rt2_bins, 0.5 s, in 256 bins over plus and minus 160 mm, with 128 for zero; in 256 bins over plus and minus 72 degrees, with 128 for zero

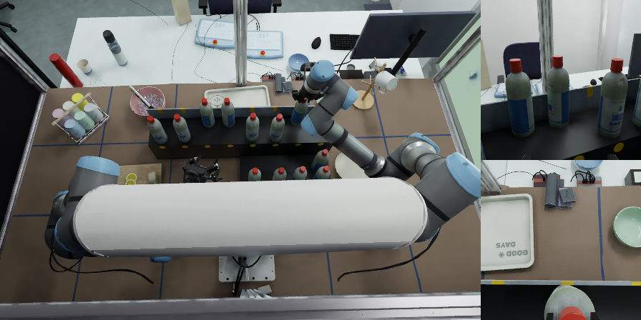R 610 -283 368, 26 1 -97, -1 -100 -1, 38. L 350 149 340, 88 -33 -34, -35 -94 -1, 74. Camera -149 16 1496, 39 0 -92, -3 -100 -1

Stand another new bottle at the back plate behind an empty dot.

0 128 128 129 128 128 128 255 128 128 128 128 128 128 40
